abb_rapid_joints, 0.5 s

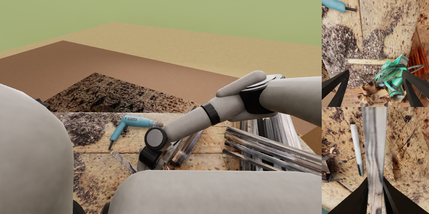R joints -64 3 -103 -105 -56 -35 -61, 191 104 118, -1 0 -100, -82 57 1, 22. L joints -71 115 -73 -113 1 -14 -70, 280 469 348, 0 1 -100, -100 1 0, 89. Torso joints 680. Base. Camera 64 58 665, 71 0 -70, 1 -100 0
T_ROB_R: MoveAbsJ [-63.8,3.5,-102.7,-105.4,-55.9,-35.4,-61.0], vmax, fine, tool0;
T_ROB_R: g_MoveTo 21.9;
T_ROB_L: MoveAbsJ [-70.6,115.5,-72.6,-112.8,1.3,-13.7,-69.6], vmax, fine, tool0;
T_ROB_L: g_MoveTo 88.9;
Set_torso [680.0];
Set_base [0.0,0.0,0.0];

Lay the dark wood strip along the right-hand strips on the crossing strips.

T_ROB_R: MoveAbsJ [-70.6,31.2,-107.8,-118.1,-62.3,-29.5,-52.2], vmax, fine, tool0;
T_ROB_R: g_MoveTo 0.0;
T_ROB_L: g_MoveTo 89.6;
